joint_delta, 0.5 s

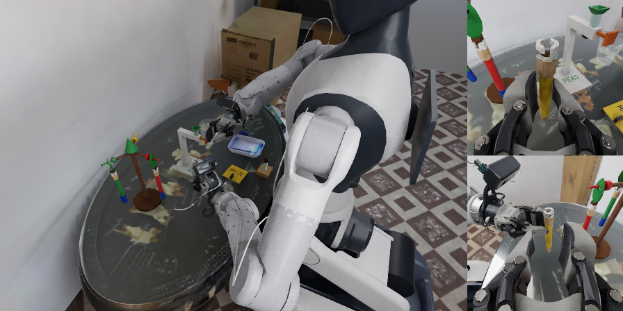R joints -25 -43 -10 -96 -33 -27 -19, 387 44 292, 9 99 -7, 100 -9 0, 29. L joints 89 -41 -30 -106 48 27 28, 394 139 213, 90 -43 -3, -43 -90 0, 16. Camera -47 700 958, 34 -64 -69, -89 -47 0

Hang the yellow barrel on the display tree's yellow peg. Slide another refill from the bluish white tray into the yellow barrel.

R558576514331574552731501 L551626431465428431556484
